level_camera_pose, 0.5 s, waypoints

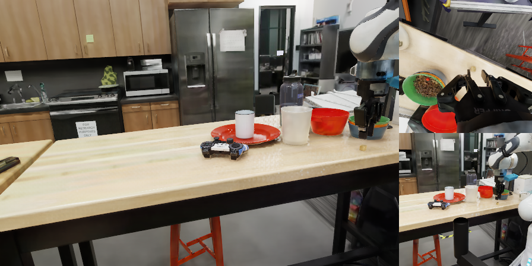R 486 250 742, 0 100 0, -82 0 -58, 38. Camera 305, -2 28 96, 100 6 0
R621563435500600500418500442038

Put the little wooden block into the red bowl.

R621573436500600499418500443038
